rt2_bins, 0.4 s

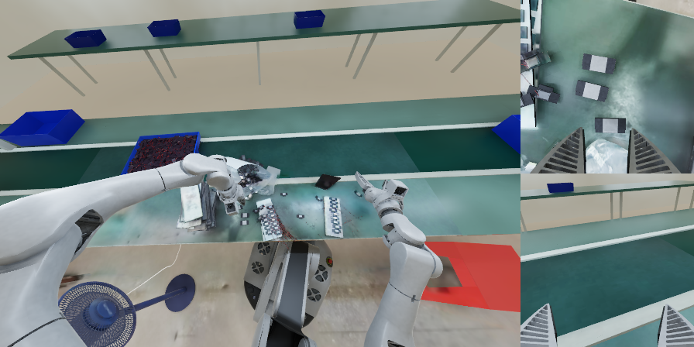R 516 -200 124, 90 5 -44, 4 -100 -3, 119. L 172 372 56, 1 0 -100, -59 81 -1, 49. Base. Camera 11 143 774, 45 23 -86, 38 -93 -5

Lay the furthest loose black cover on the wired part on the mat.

0 128 128 128 128 128 128 3 124 131 108 127 129 128 148 128 128 128
